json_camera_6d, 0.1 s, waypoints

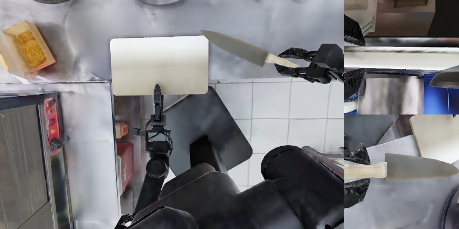R 366 -183 694, -46 -35 82, 38 -91 -18, 26. L -55 -117 851, 0 -100 5, -8 -5 -100, 42. Camera 868, -6 17 -98
{"right": {"position": [0.366, -0.183, 0.694], "rotation": [-0.802, -0.228, -0.551, 0.379, -0.908, -0.176], "gripper": 0.026}, "left": {"position": [-0.055, -0.117, 0.851], "rotation": [-0.997, 0.003, 0.076, -0.076, -0.049, -0.996], "gripper": 0.042}}

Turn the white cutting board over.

{"right": {"position": [0.282, -0.195, 0.701], "rotation": [-0.827, -0.152, -0.541, 0.289, -0.941, -0.177], "gripper": 0.000}, "left": {"position": [-0.057, -0.122, 0.862], "rotation": [-0.998, 0.010, 0.064, -0.064, -0.039, -0.997], "gripper": 0.045}}
